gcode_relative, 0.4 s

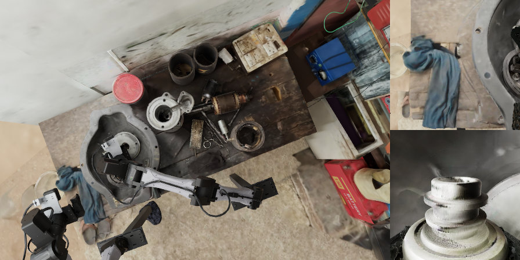R 386 191 133, 51 39 -77, 19 -92 -35, 59. L 268 347 323, 48 0 -88, -1 -100 -1, 93. Camera 292 -147 1404, 5 -1 -100, -35 -94 0

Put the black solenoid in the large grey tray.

T1 G91 G1 X0.7 Y1.0 Z1.4 A0.4 B0.0 C0.0 S75.8
T2 G91 G1 X0.0 Y0.0 Z0.0 A0.0 B0.0 C0.0 S93.3
